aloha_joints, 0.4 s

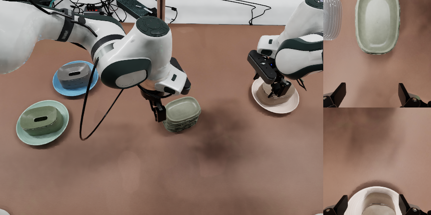R joints -10 8 26 -134 -5 141 -93, 492 -384 129, 0 0 -100, 92 39 0, 88. L joints -31 25 -25 -108 15 128 3, 379 27 150, 2 1 -100, -92 -40 -2, 88. Camera 0 0 802, 51 0 -86, 1 -100 1
[-0.549, 0.433, -0.441, -1.880, 0.262, 2.240, 0.044, 1.00, -0.172, 0.141, 0.449, -2.339, -0.088, 2.458, -1.625, 1.00]

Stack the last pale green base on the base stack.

[-0.546, 0.445, -0.443, -1.866, 0.227, 2.238, 0.077, 1.00, -0.172, 0.141, 0.449, -2.339, -0.088, 2.458, -1.625, 1.00]
